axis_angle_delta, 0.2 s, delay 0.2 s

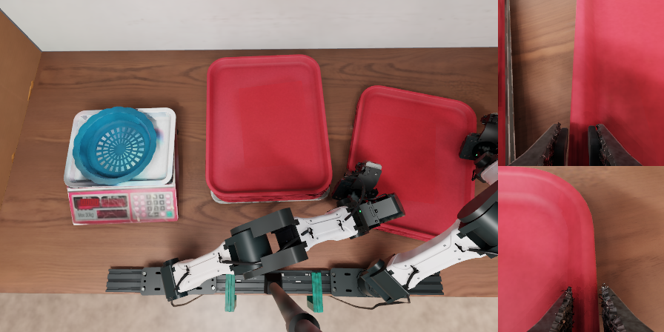R 400 -592 61, 70 -28 -65, -25 -96 15, 15. L 290 -223 59, 83 -12 -55, -24 -96 -16, 12. Camera 32 45 916, 31 2 -95, 1 -100 -2

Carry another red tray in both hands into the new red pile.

right position: -0.2 0.1 -0.4; rotation: -0.54 0.61 0.58 0.9; gripper: 0.0
left position: -0.1 0.0 -0.8; rotation: 0.52 -0.80 0.30 2.0; gripper: 0.0
